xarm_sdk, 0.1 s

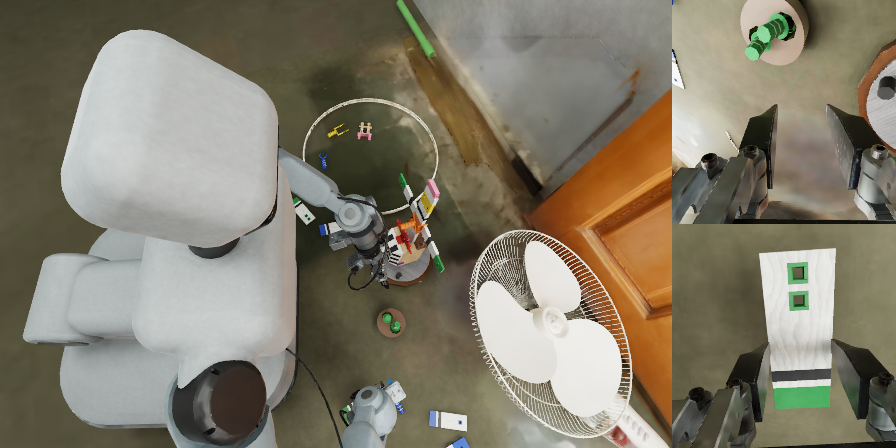R 229 -263 67, -5 -3 -100, 48 -88 1, 41. L 315 75 177, 35 -39 -85, -1 91 -43, 31. Camera 159 -190 1290, 1 38 -93, 100 -3 0
right.set_servo_cartesian([228.5, -262.8, 67.1, 179.7, 3.3, 28.8])
right.set_gripper_position(347)
left.set_servo_cartesian([315.3, 75.0, 177.1, -153.4, 18.1, -170.2])
left.set_gripper_position(262)

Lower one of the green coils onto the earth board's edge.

right.set_servo_cartesian([228.3, -262.8, 67.0, 179.7, 3.3, 28.8])
right.set_gripper_position(0)
left.set_servo_cartesian([321.6, 50.7, 160.9, -161.3, 16.4, -177.5])
left.set_gripper_position(269)
